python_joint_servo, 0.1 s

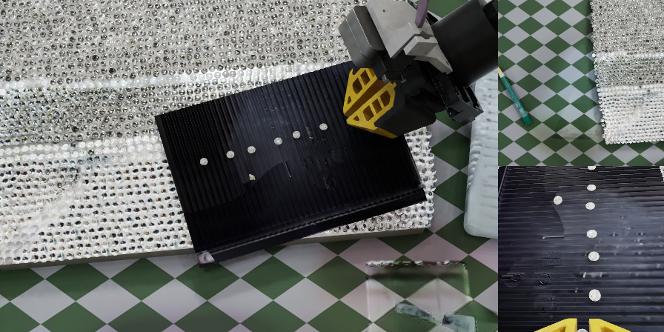R joints 4 128 85 -70 -51 -114, 327 -78 54, -29 77 -57, 95 31 -6, 4. L joints 14 76 97 -84 6 11, 267 279 318, 46 2 -89, 2 -100 -1, 94. Camera 8 5 718, 38 1 -93, 0 -100 -1
right.servo_j([0.062, 2.236, 1.489, -1.222, -0.896, -1.988])
right.gripper.move(0.004)
left.servo_j([0.242, 1.325, 1.687, -1.470, 0.101, 0.200])
left.gripper.move(0.094)

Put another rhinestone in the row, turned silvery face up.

right.servo_j([0.061, 2.247, 1.486, -1.184, -0.928, -1.996])
right.gripper.move(0.001)
